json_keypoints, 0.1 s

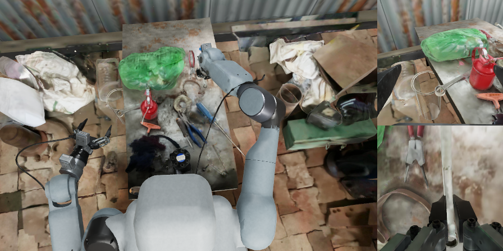R 713 -127 51, 29 3 -96, 12 -99 0, 9. L 417 319 229, 92 -28 -27, -30 -95 -2, 101. Camera 8 -21 1276, 34 -2 -94, -3 -100 0
{"right": {"points": [678.5, -130.8, 166.2, 711.7, -112.8, 51.4, 715.1, -141.5, 51.5]}, "left": {"points": [306.3, 352.6, 261.4, 398.7, 261.0, 227.5, 434.8, 376.8, 230.0]}}

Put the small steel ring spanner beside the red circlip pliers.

{"right": {"points": [686.2, -130.5, 159.1, 720.5, -117.1, 44.4, 722.8, -137.0, 44.5]}}
